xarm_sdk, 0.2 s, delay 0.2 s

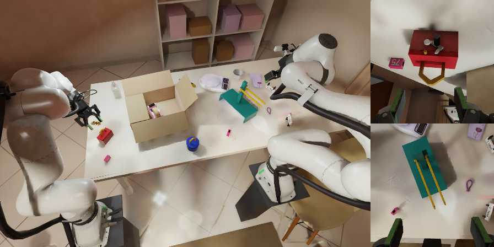R 346 -529 392, 45 1 -89, 3 -100 0, 85. L 480 438 125, -51 -41 -76, 74 -66 -14, 64. Camera -306 84 1084, 57 -13 -81, -23 -97 0
right.set_servo_cartesian([346.4, -528.8, 391.8, -179.7, -26.5, 1.3])
right.set_gripper_position(846)
left.set_servo_cartesian([480.0, 438.0, 124.7, -169.6, 39.7, 54.7])
left.set_gripper_position(636)

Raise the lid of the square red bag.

left.set_servo_cartesian([469.3, 430.2, 115.0, -177.7, 46.7, 52.0])
left.set_gripper_position(633)
